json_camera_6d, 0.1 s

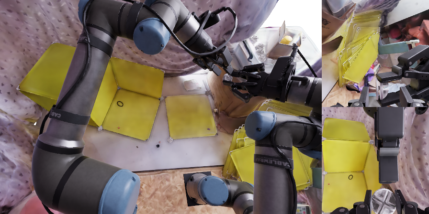R 237 -100 552, -69 -30 66, 51 -85 15, 35. L 214 -122 541, 75 52 41, 43 10 -90, 46. Camera 1098, 5 -42 -91
{"right": {"position": [0.237, -0.100, 0.552], "rotation": [-0.515, -0.434, -0.739, 0.506, -0.850, 0.147], "gripper": 0.035}, "left": {"position": [0.214, -0.122, 0.541], "rotation": [0.509, -0.848, 0.150, 0.429, 0.099, -0.898], "gripper": 0.046}}

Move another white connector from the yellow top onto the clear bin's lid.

{"right": {"position": [0.237, -0.107, 0.536], "rotation": [-0.515, -0.433, -0.740, 0.506, -0.850, 0.146], "gripper": 0.000}, "left": {"position": [0.198, -0.141, 0.517], "rotation": [0.508, -0.848, 0.149, 0.430, 0.100, -0.897], "gripper": 0.046}}
